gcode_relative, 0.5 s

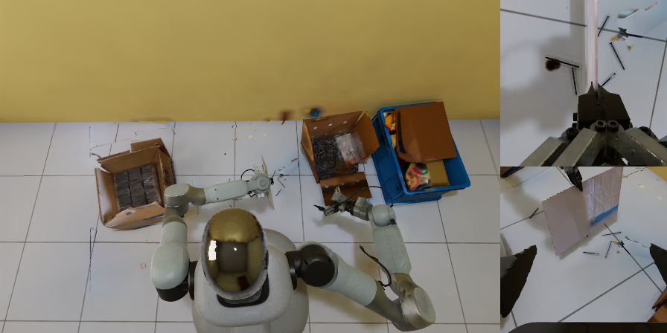R 276 -369 358, 47 67 -58, 81 -59 -2, 92. L 415 -142 205, 27 -17 -95, 6 -98 19, 2. Camera 35 -37 1621, 32 -2 -95, -9 -100 -1

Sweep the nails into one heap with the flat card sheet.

T2 G91 G1 X6.6 Y-90.1 Z-29.8 A-10.5 B-0.8 C0.0 S0.0
